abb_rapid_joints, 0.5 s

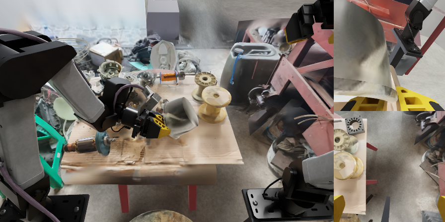R joints -12 77 99 -84 -6 -10, 275 -351 321, 48 1 -88, 1 -100 -1, 94. L joints -33 113 35 48 74 5, 194 -6 83, -32 -93 -15, -88 24 41, 7. Camera -150 11 551, 67 -3 -75, -4 -100 1
T_ROB_R: MoveAbsJ [-12.1,76.9,98.6,-83.8,-6.0,-10.5], vmax, fine, tool0;
T_ROB_R: g_MoveTo 94.0;
T_ROB_L: MoveAbsJ [-33.5,112.5,34.7,47.7,73.8,4.7], vmax, fine, tool0;
T_ROB_L: g_MoveTo 7.0;

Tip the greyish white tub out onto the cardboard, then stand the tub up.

T_ROB_L: MoveAbsJ [-35.6,109.3,35.6,48.6,76.2,1.7], vmax, fine, tool0;
T_ROB_L: g_MoveTo 0.0;
